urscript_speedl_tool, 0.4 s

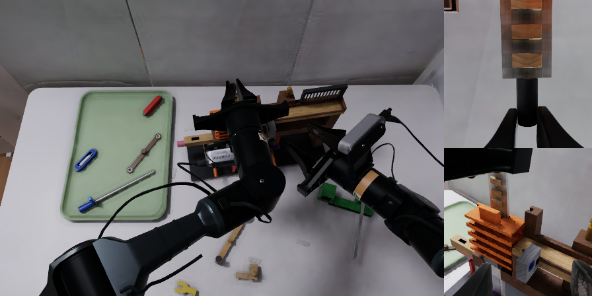R 149 592 287, -65 24 72, 74 -4 68, 51. L 21 549 369, -16 23 96, -99 1 -17, 13. Camera 864, 0 91 41, 100 0 0

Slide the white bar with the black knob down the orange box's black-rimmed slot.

speedl(in_tool([0.000, 0.000, 0.000, 0.00, 0.00, 0.00]), a=5) # right
rq_move(122) # right
speedl(in_tool([0.010, 0.001, -0.001, 0.00, 0.00, 0.00]), a=5) # left
rq_move(255) # left
